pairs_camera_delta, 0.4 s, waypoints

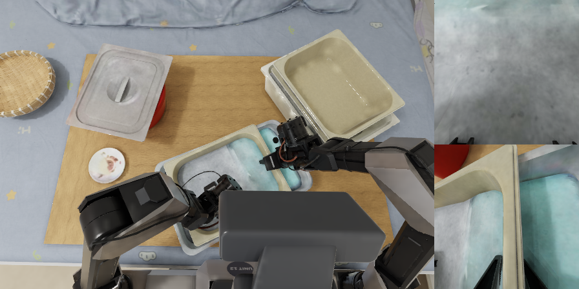R 153 52 691, -44 18 88, 84 -26 47, 16. L 29 176 702, 32 9 94, 49 84 -24, 45. Camera 763, 0 -29 -96

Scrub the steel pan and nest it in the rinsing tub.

R: position x=+0 y=+0 z=+0 rotation rx=-0.1 ry=-0.1 rz=+0.0 grip=-16 | L: position x=+80 y=-51 z=+20 rotation rx=+0.5 ry=+2.5 rz=+0.3 grip=-17
